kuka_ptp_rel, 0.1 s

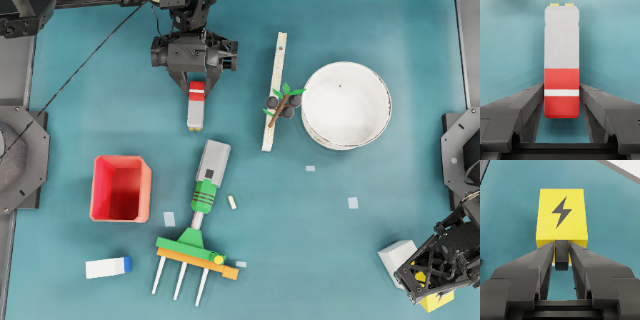R joints 31 -17 38 25 69 -96, -199 -287 155, -33 -18 -93, -45 89 -1, 12. L joints 33 32 2 155 -78 -45, 138 92 25, -54 5 -84, 4 100 3, 28. Camera -158 7 791, 20 0 -98, 1 -100 0

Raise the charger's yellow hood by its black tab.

R: PTP_REL {A1 4.52, A2 0.60, A3 -1.35, A4 -4.54, A5 0.13, A6 6.33}
R: GRIP(10.4)
L: GRIP(15.3)
